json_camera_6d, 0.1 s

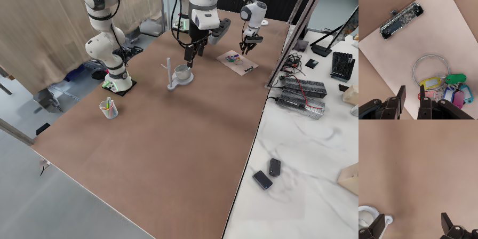R 67 -248 693, -3 56 83, -52 70 -49, 88. L 553 -563 1370, 0 58 81, -100 4 -3, 25. Camera 868, -2 -59 -81
{"right": {"position": [0.067, -0.248, 0.693], "rotation": [0.851, 0.452, -0.268, -0.524, 0.697, -0.490], "gripper": 0.088}, "left": {"position": [0.553, -0.563, 1.370], "rotation": [0.050, 0.813, -0.581, -0.999, 0.040, -0.030], "gripper": 0.025}}

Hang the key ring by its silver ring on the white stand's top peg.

{"right": {"position": [0.067, -0.248, 0.693], "rotation": [0.851, 0.452, -0.268, -0.524, 0.697, -0.490], "gripper": 0.088}, "left": {"position": [0.559, -0.546, 1.375], "rotation": [-0.002, 0.809, -0.588, -1.000, 0.008, 0.015], "gripper": 0.026}}
